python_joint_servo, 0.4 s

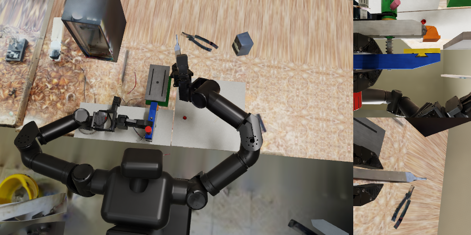R joints 60 -135 -75 -107 -136 24 -51, 600 -84 213, 74 18 -64, 24 -97 0, 28. L joints 110 103 91 -124 150 37 -18, 297 20 147, 3 -100 -1, 1 -1 100, 26. Camera -20 -146 1445, 28 3 -96, 13 -99 0
right.servo_j([1.050, -2.364, -1.313, -1.861, -2.382, 0.424, -0.883])
right.gripper.move(0.028)
left.servo_j([1.923, 1.799, 1.596, -2.164, 2.625, 0.639, -0.321])
left.gripper.move(0.026)

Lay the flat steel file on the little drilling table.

right.servo_j([1.074, -2.464, -1.319, -1.852, -2.429, 0.323, -0.988])
right.gripper.move(0.000)
left.gripper.move(0.000)
